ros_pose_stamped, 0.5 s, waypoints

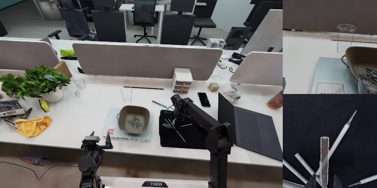R 433 -158 48, 18 -3 -98, -16 -99 0, 21. L 251 309 165, 100 0 -4, 0 -100 7, 86. Camera -43 72 859, 66 2 -75, 4 -100 1
right_pose: {position: {x: 0.4328, y: -0.1582, z: 0.0484}, orientation: {x: 0.993, y: -0.081, z: 0.091, w: 0.008}}
right_gripper: {position: 0.0210}
left_pose: {position: {x: 0.2507, y: 0.3090, z: 0.1652}, orientation: {x: 0.721, y: 0.026, z: 0.692, w: 0.025}}
left_gripper: {position: 0.0864}

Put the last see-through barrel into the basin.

right_pose: {position: {x: 0.4364, y: -0.1569, z: 0.0232}, orientation: {x: 0.992, y: -0.081, z: 0.097, w: 0.006}}
right_gripper: {position: 0.0209}
left_pose: {position: {x: 0.2507, y: 0.3089, z: 0.1654}, orientation: {x: 0.721, y: 0.026, z: 0.692, w: 0.025}}
